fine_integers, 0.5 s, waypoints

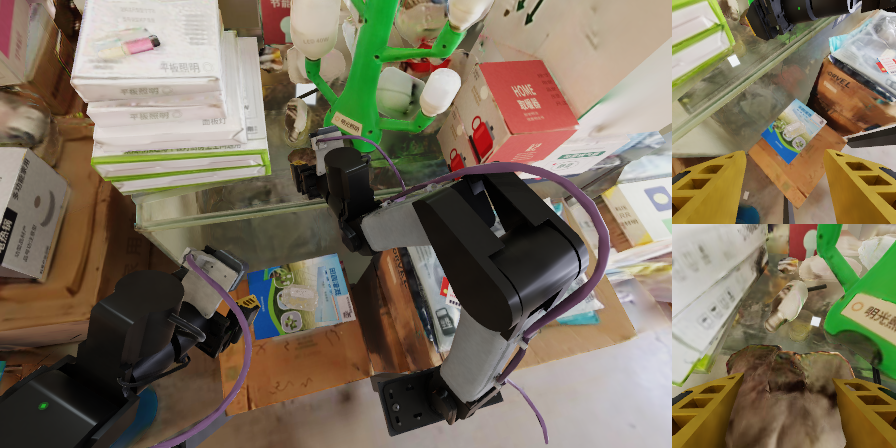R 473 -136 51, 89 14 -43, 15 -99 -1, 58. L 226 50 115, 52 -52 -68, -71 -70 0, 61. Camera 95 -22 615, 37 -20 -91, -23 -97 12
47272,-13571,5062,-25788,-1888,-16258,5847,22614,5043,11480,24221,-10169,10628,6128

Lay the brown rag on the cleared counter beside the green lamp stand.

47825,-12755,1551,-26311,-1830,-15838,4718,22589,5042,11461,24225,-10177,10627,6164
